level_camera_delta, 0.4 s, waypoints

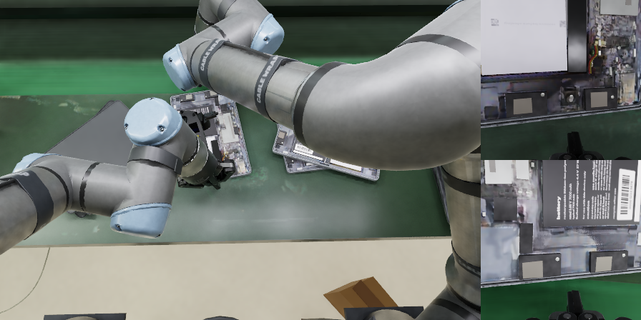R -100 715 549, -25 97 -5, -95 -25 -18, 0. L -48 713 263, 25 97 5, 95 -26 18, 0. Camera 747, 1 91 41, 100 -1 0

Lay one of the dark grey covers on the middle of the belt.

R493478502500506499500 L478481498500500500501
